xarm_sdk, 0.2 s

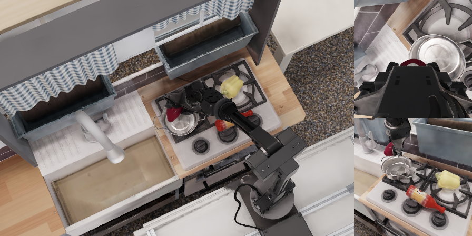R 304 108 105, 30 31 -90, -61 -67 -43, 38. Camera -77 281 1429, 26 -12 -96, -42 -91 0
arm.set_servo_cartesian([303.7, 107.6, 104.9, -154.7, -0.7, -42.8])
arm.set_gripper_position(580)

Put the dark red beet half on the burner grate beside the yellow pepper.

arm.set_servo_cartesian([303.2, 105.7, 107.8, -154.6, -0.6, -43.4])
arm.set_gripper_position(0)
